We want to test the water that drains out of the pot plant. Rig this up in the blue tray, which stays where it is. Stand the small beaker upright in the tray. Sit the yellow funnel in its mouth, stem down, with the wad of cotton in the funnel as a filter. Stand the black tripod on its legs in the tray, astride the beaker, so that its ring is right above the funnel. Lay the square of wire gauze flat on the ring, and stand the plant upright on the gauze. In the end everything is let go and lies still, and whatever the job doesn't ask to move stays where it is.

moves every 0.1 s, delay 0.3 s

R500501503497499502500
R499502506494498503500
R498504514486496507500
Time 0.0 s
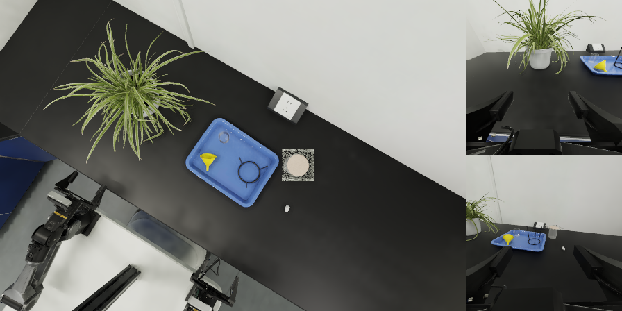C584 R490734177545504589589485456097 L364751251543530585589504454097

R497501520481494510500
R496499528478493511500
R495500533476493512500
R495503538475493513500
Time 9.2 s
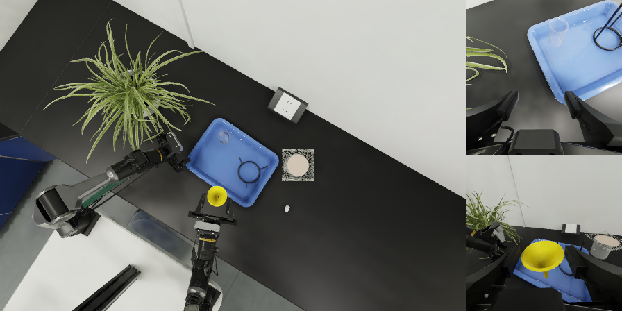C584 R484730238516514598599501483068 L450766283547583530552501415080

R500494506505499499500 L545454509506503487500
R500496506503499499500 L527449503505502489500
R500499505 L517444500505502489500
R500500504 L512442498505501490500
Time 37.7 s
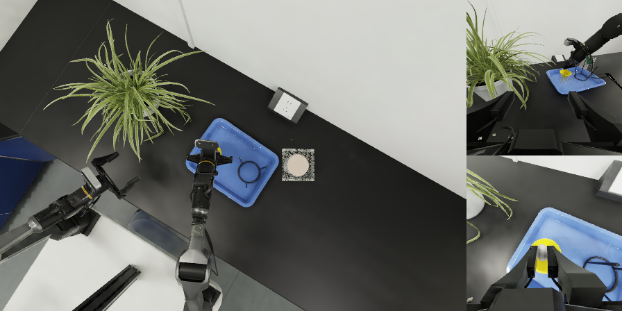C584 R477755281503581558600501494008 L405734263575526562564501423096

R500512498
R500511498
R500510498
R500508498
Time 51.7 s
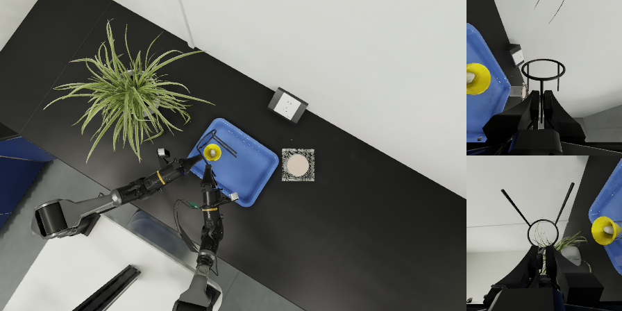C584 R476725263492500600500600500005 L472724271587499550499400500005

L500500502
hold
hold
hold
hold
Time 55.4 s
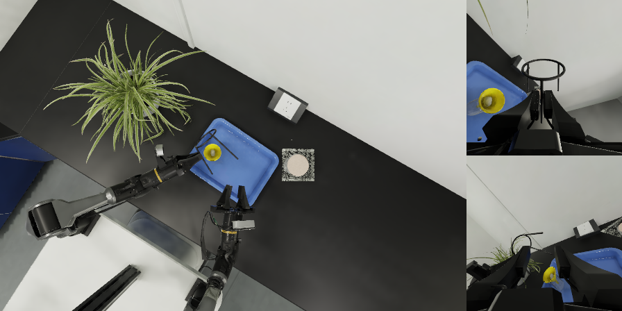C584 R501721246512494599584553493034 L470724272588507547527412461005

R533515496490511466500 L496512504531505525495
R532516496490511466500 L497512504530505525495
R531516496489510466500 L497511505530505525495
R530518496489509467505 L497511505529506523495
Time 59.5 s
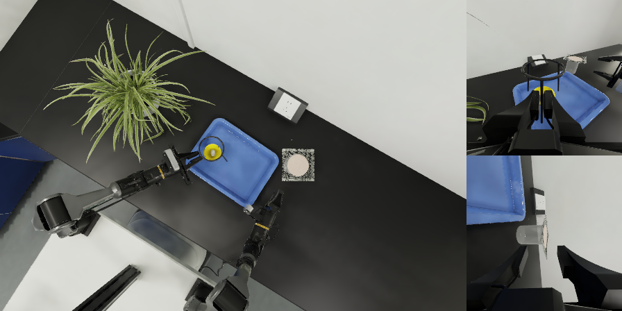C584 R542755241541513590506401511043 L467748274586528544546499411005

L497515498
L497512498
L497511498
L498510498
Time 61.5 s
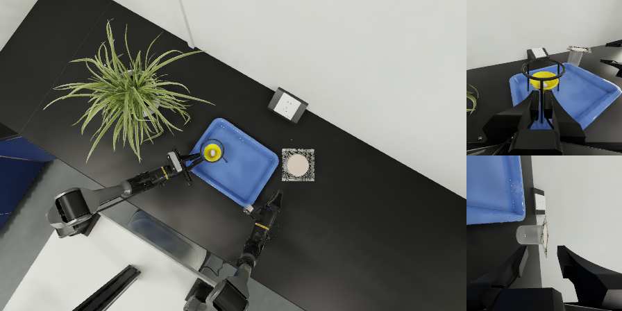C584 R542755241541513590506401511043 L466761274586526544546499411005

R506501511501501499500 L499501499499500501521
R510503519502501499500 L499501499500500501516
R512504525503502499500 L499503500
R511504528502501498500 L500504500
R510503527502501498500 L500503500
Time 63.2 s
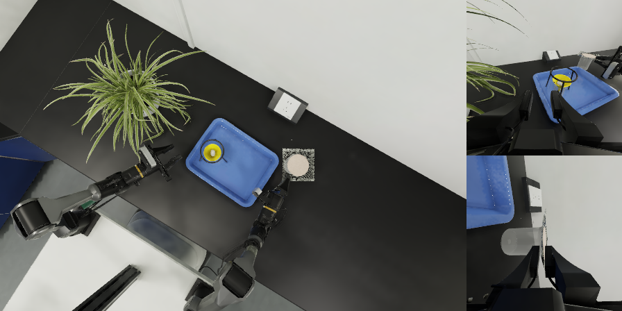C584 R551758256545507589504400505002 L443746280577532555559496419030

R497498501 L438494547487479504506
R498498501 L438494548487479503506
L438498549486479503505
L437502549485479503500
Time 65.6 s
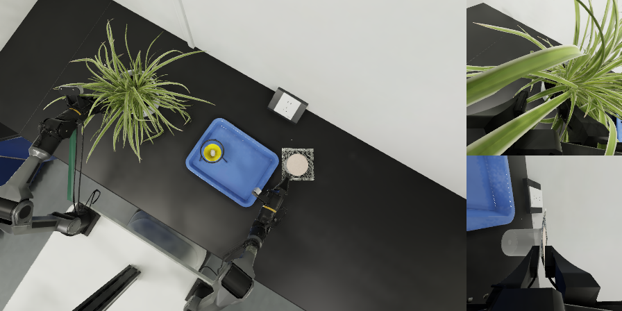C584 R551758257544508589504400507002 L375741328522570568597479490044

R500490500
R492481500
R485476501500498501499
R466477504499494501499
R452480506499492502499
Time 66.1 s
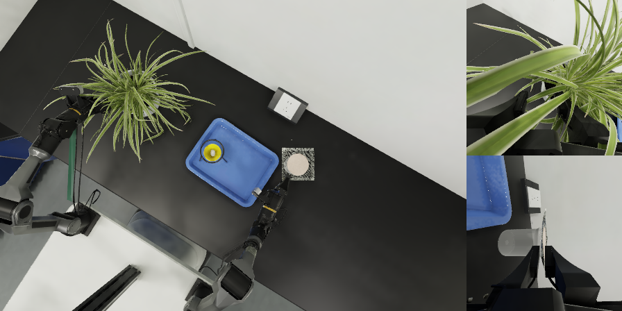C584 R550755257544506589503400506002 L375741328522570568597480490044

R439485508498489502499
R432488509497487502499
R430492509497487502499
R430494509497487502499
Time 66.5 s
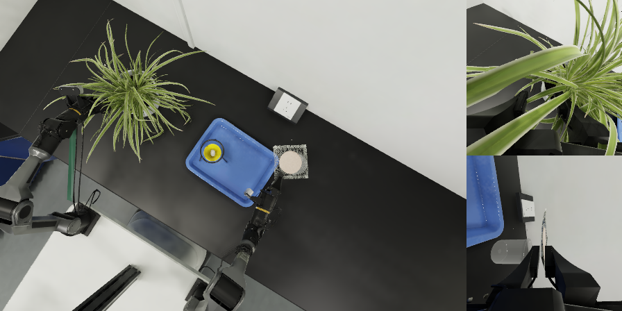C584 R539745258538505592502400505002 L375741328522570568597480490044

R430497509497486502499
R431499509497486502499
R431502509497486502499
R430504509496486502499
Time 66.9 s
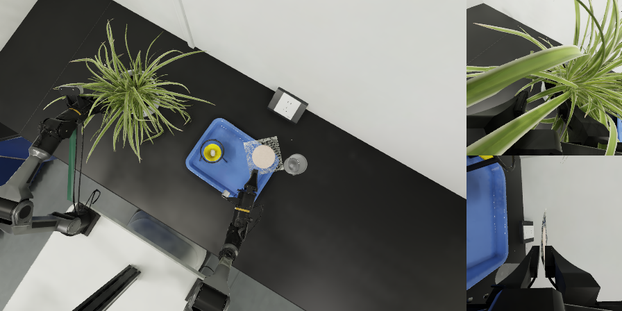C584 R515739261523506597500400506002 L375741328522570568597480490044

R431507508496486502499
R434508508496487502499
R451510506496490502499
R466511505496493502499
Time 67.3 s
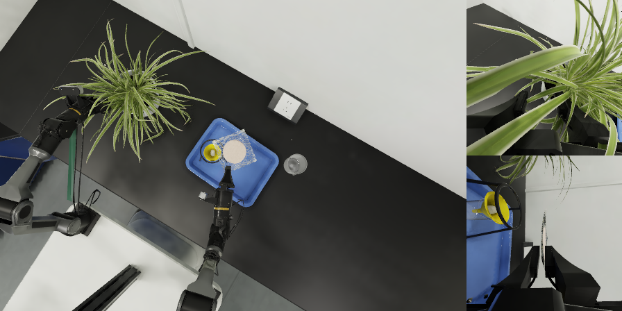C584 R491736263505506600499400506002 L375741328522570568597480490044

R485511503496498502499
R496511502496500501499
R501510502497501501499
R503510502497501501499
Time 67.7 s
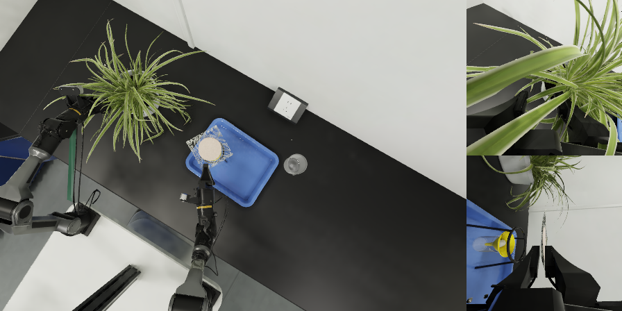C584 R473735264492507599498400507002 L375741328522570568597480490044

R504510502497501501499
R504510502497501501499
R503509502498501501499
R503508502
R503506502
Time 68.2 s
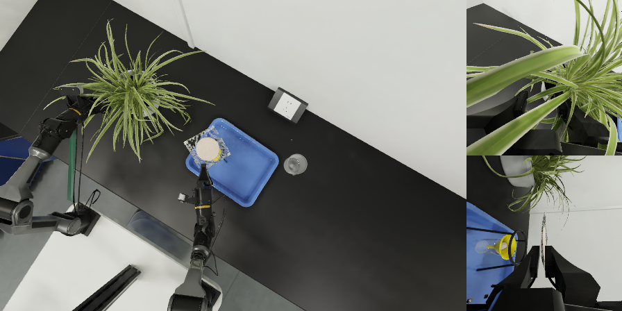C584 R472736264491508599498400508002 L375741328522570568597480490044

R503503501
R502500501
R502499501
hold
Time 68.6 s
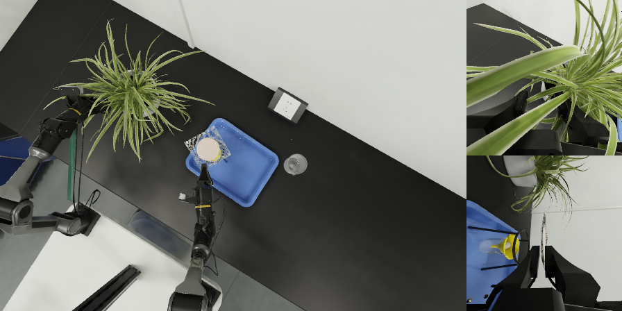C584 R472738265491510599499400510002 L375741328522570568597480490044

hold
hold
hold
hold
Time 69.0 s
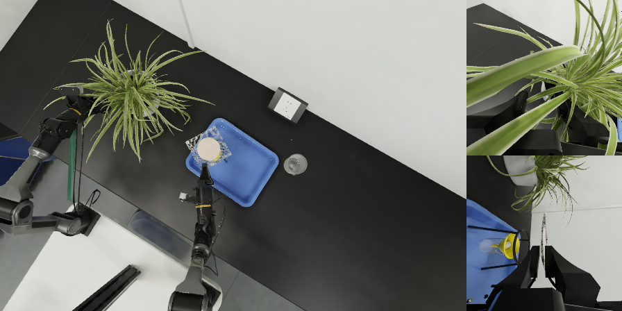C584 R473738265492510599499400510002 L375741328522570568597480490044

R501503500499500500499
R502508501
R504516502497500500499
R504520502497500499499
R503517501
R501513500
R500511500
R499510500
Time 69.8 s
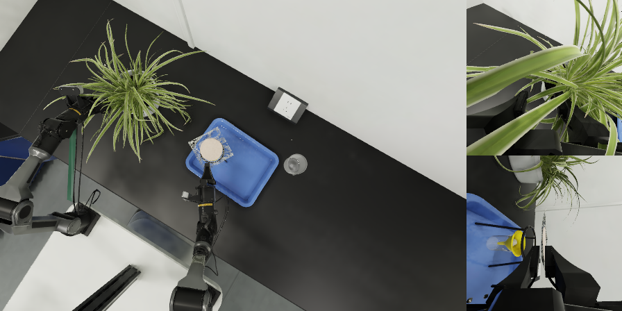C584 R474743265493513599500401513002 L375741328522570568597480490044

R498510499
R498506498
R499506498
R498507498
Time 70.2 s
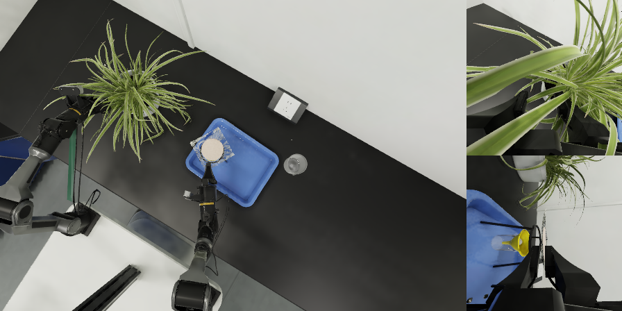C584 R475747266493513599500401513002 L375741328522570568597480490044

R499507498
R499507497
R499506497
R498504497
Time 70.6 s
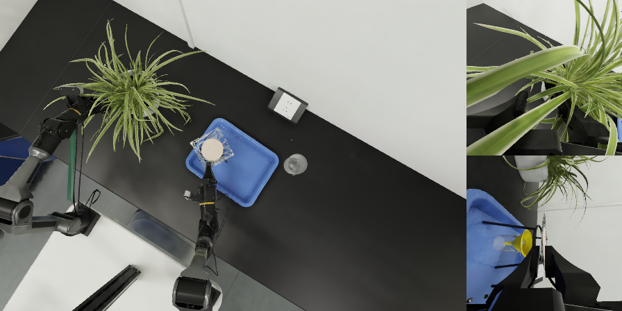C584 R475749266492513599500401513002 L375741328522570568597480490044

R499503497
R498502497
R498502497
R498502497
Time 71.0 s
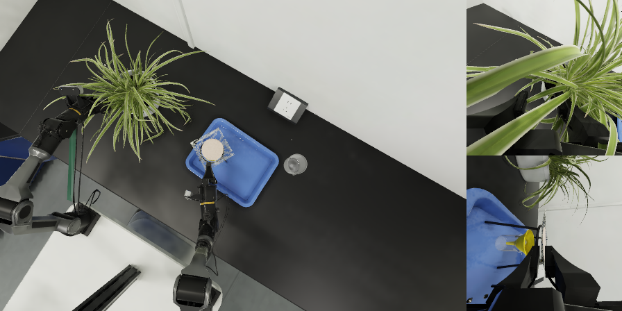C584 R475750266492513599500401513002 L375741328522570568597480490044

R498501497
R499501498
R499501499
hold
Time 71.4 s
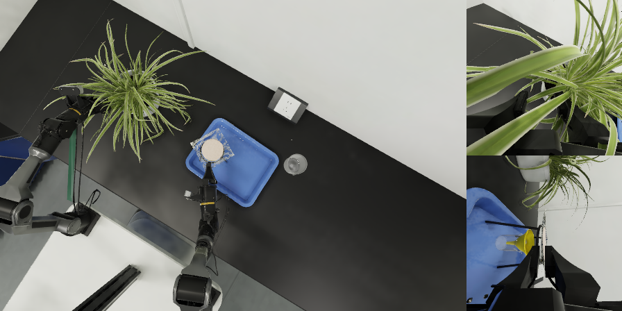C584 R475751266492512599499401512002 L375741328522570568597480490044

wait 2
R499501499499500500521 L502505504
R499501499499500500521 L503509509
R499500500499500500514 L505516517501501499500
R499497501 L507519524
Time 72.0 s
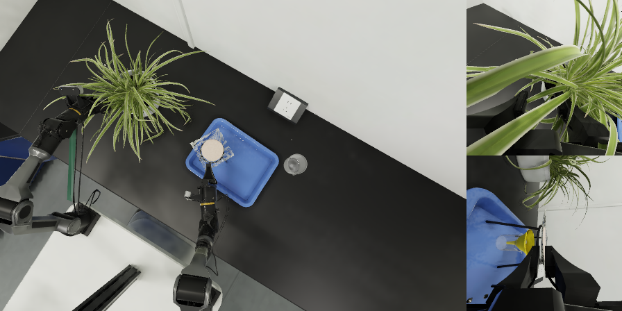C584 R475751266492512599499401512005 L375741328522570568597480490044

R499496501 L508519526
R499496501 L509517525502501499500
R500498496 L508512522
R501499491 L507508519
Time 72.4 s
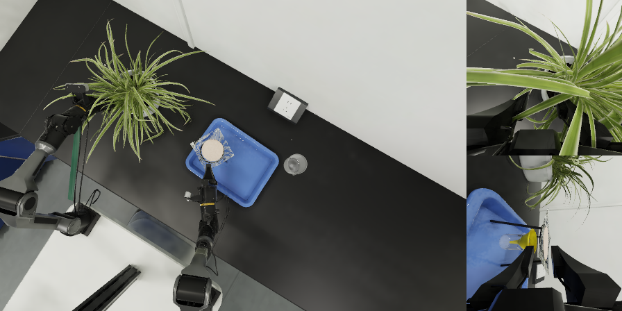C584 R475752265493514599499401514022 L376747332522571567597480490044

R502500478 L505503514503501499500
R503499468500500501500 L503499510503500499500
R506496464499503508507 L502497506503500499460
R507493465498505514507 L501497503502500499460
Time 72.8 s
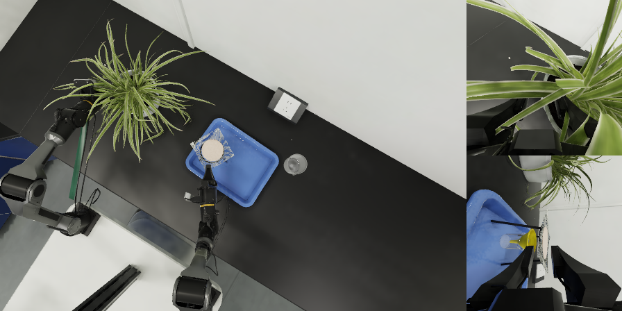C584 R475751263492515599499401514022 L378754339522571566597480489044

R508491468497508524514 L500498501501500500470
R510491470495510530511 L500498500501500500490
R514493470494512535515 L499499500501500500490
R515495469494514536510 L500499500500500500490
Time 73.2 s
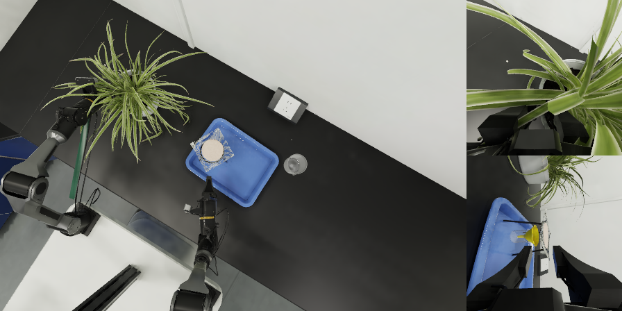C584 R475749252494516599508402516031 L379754341523570568597479488010

R515497469495514537515
R514498469496515537510
R514499469497515537515
R514499469497515537510
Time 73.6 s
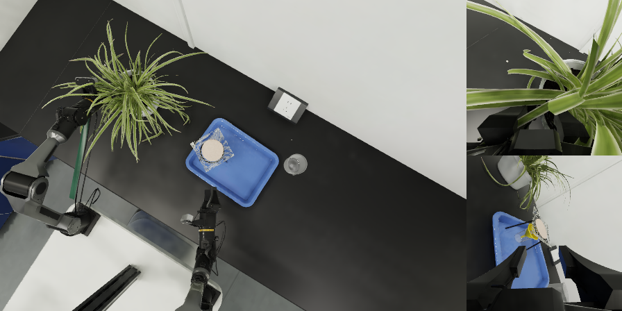C584 R478743242501518598543411516050 L379754341523570568597479489010

R514500470499515537515
R514501470500515537510
R513501471501515537514
R513502471501516537510
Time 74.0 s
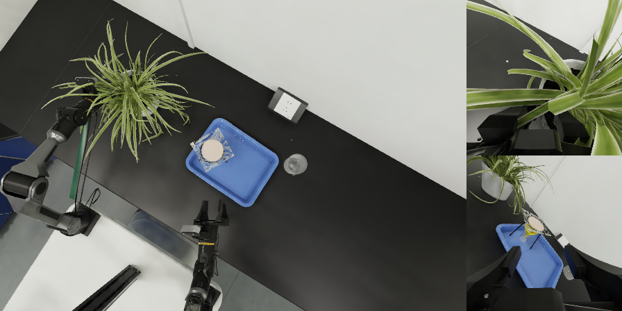C584 R482738232509520598576435507069 L379754341523570568597479489010

R513503473502515536513
R513504474502515534509
R510507481501511527508
R508510487500508520500
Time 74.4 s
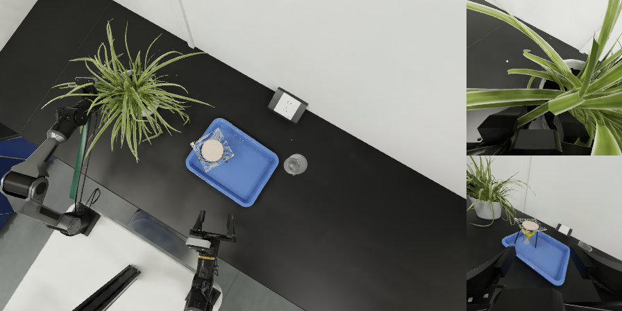C584 R485733222517520597595469490087 L379754341523570568597479489010

R506513494498505512500
R505515499496503507500
R504515502495501503500
R504515502495501502500
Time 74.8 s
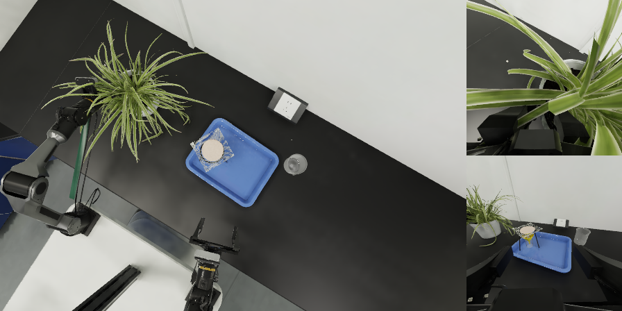C584 R487730215522519596597497478096 L379754341523570568597479489010

R503515503495501502500
R502515503495500501500
R502514503495500501500
R502510502496500500500
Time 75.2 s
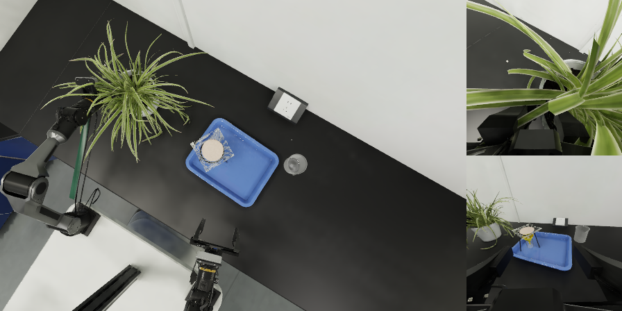C584 R488730214523520595597501476096 L379754341523570568597479489010

R501506501
R500503501
hold
hold
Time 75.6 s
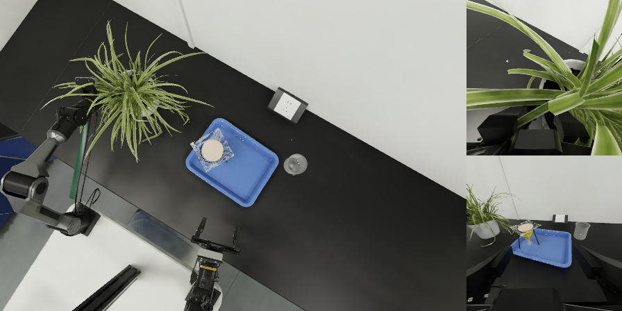C584 R488733215523524594597501476096 L379754341523570568597479489010

hold
hold
L499496500500500499490
L499493500501500497490
L500484499501501494490
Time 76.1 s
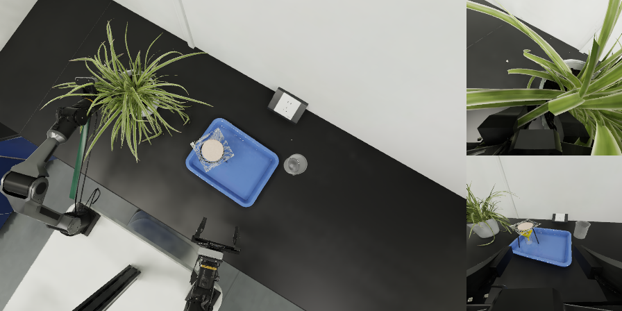C584 R488734215523524594597501476096 L379754341523570568597479489010

L501476498501501491490
L507465494501501490490
L514453491502501490490
L523438488503502491490
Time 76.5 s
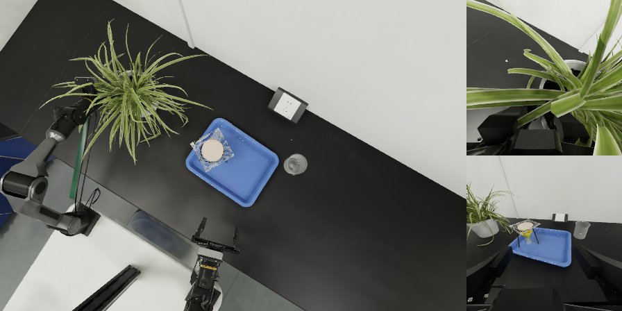C584 R488734215523524594597500476096 L379754340525570567596477488010

L531426486505503492490
L526434491507501492490
L529429491508500491490
L532424489508500490490
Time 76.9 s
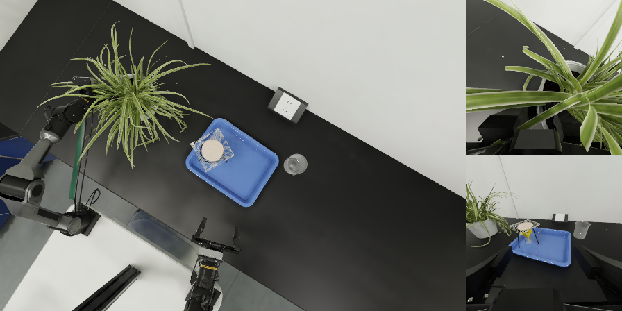C584 R488734215523524594597500476096 L381750336530573561595473485010

L525434493508499491490
L531430488508501490490
L536427485508501490490
L543424479507503490490
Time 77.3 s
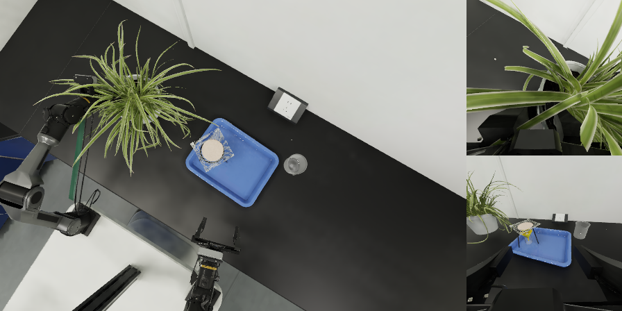C584 R488734215523524594597500476096 L388739332533574558594474480010

L534434483508501490490
L536434481508502489490
L536439481508502489490
L539440479507502490490
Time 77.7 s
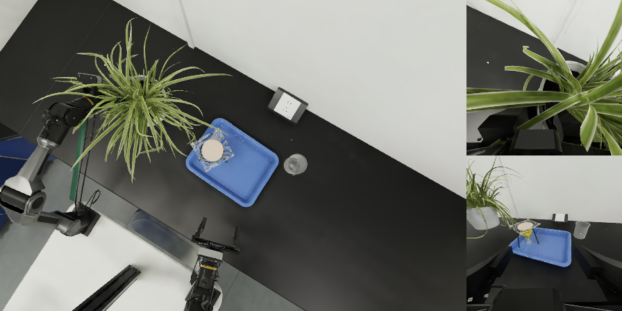C584 R488734215523524594597500476096 L398728327535575556593474476010

L539443479507502489490
L539446478507502489490
L540450478506502489490
L539453479506502489490
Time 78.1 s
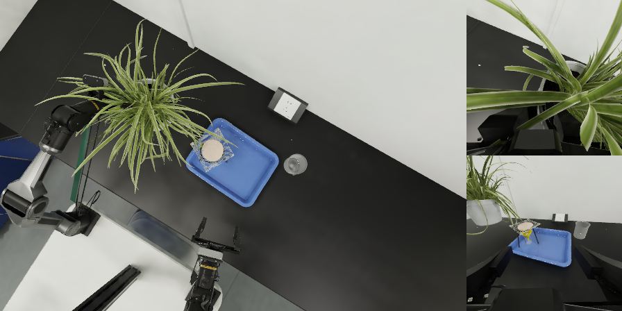C584 R488734215523524594597500476096 L408720321538574555592474471010

L541457478506502489490
L542459476506502489490
L540461477505502489490
L541463476505502489490
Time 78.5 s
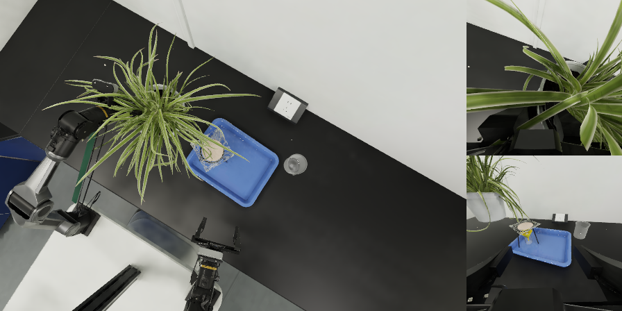C584 R488734215523524594597500476096 L419714315541574554591474466010

L541464475505502488490
L540464476506502488490
L540466476506503488490
L541467475505503488490
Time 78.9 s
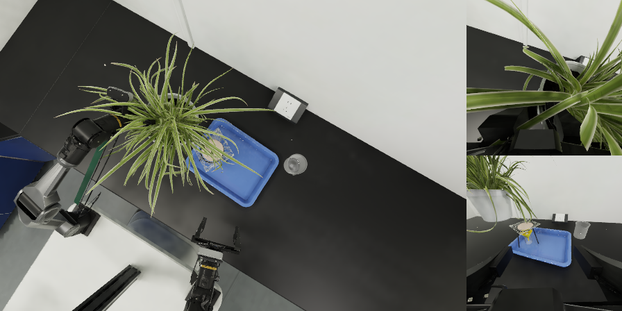C584 R488734215523524594597500476096 L431712307543574551589474463010

L539468476505502488490
L536468478505502488490
L530468481505501488490
L525466485506501488490
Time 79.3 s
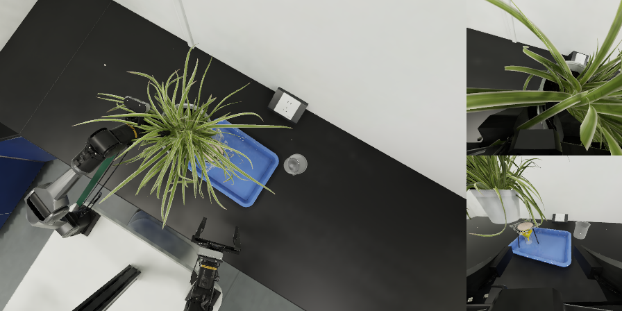C584 R488734215523524594597500476096 L443713300546574549587474458010

L520465488506500488490
L517463490506500487490
L515461492505499487490
L513460493505499487490
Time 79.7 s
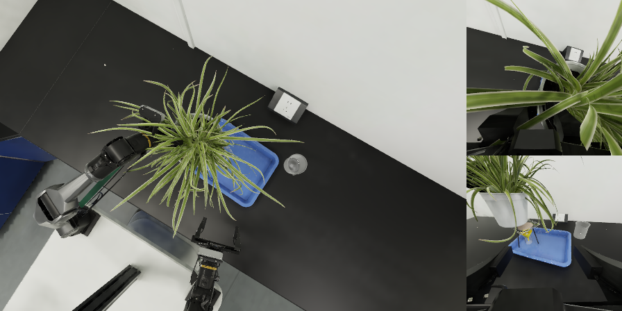C584 R488734215523524594597500476096 L451716294547575547586475455010

L513460493506499487490
L512460493506500487490
L512461492505500487490
L512460493505500487490
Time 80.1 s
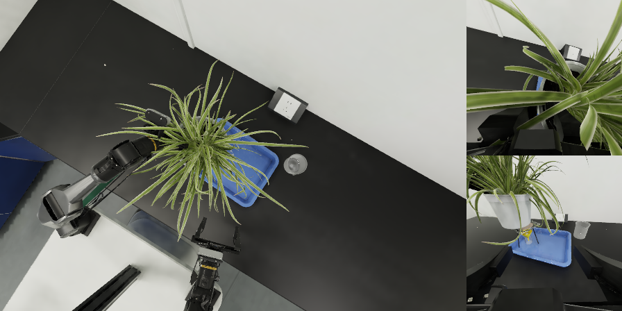C584 R488734215523524594597500476096 L455717292547575547586475455010

L509459495505499487490
L507458496505499486490
L505458497505499486490
L504458498506499487490
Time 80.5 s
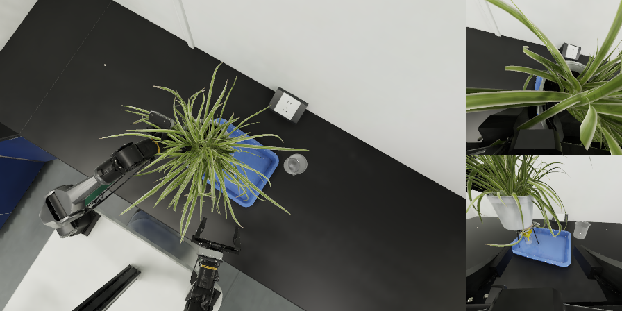C584 R488734215523524594597500476096 L457718290547575546585475454010

L504458498506499487490
L505458498506499487490
L504461498505499488490
L503468498504499490490
L502479499503500494490
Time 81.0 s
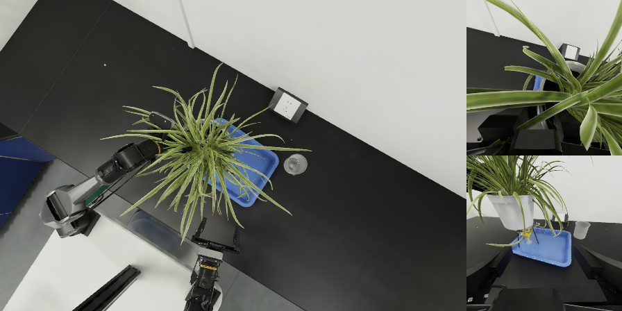C584 R488734215523524594597500476096 L458717290548574547585474454010

L502490500502500497490
hold
L501503501
L501504501
